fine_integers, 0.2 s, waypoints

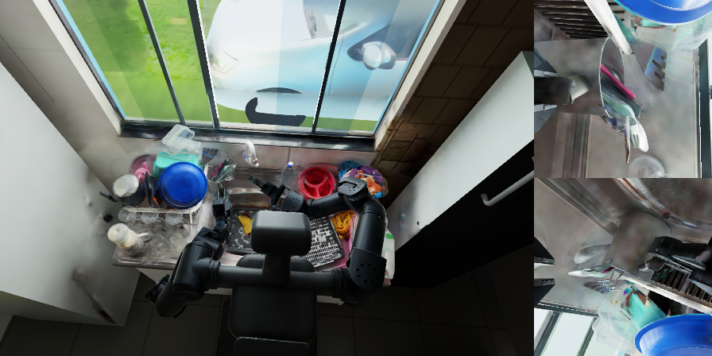R 502 116 264, 57 81 -10, -27 31 91, 13. L 470 266 170, 97 17 -16, 17 -99 0, 23. Camera -182 21 1385, 53 2 -85, 7 -100 1
50200,11615,26435,1962,19377,15305,1343,47018,26605,17013,-23001,-2007,-19656,2324

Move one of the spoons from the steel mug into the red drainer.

51375,13856,25735,251,18902,14894,1242,46997,26609,17012,-23005,-1991,-19659,1642
